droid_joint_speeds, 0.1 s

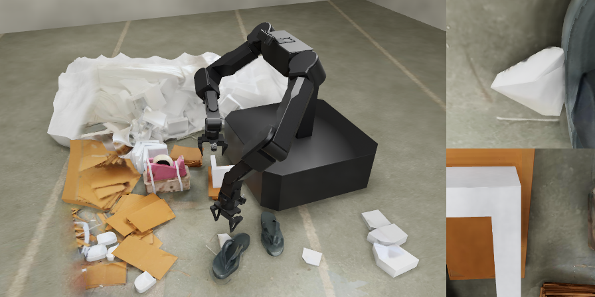R joints -49 20 91 -93 -48 -4 77, 338 -12 202, 6 2 -100, 96 -26 5, 93. L joints 59 -40 -117 70 -42 -35 6, 405 351 94, 19 9 -98, -42 91 0, 89. Camera 810 1493 1309, -27 -78 -56, -94 33 0

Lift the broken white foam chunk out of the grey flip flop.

[0.00, 0.00, 0.00, 0.00, 0.00, 0.00, 0.00, 0.06, 0.00, -0.02, 0.01, 0.02, -0.01, 0.02, -0.03, 0.10]
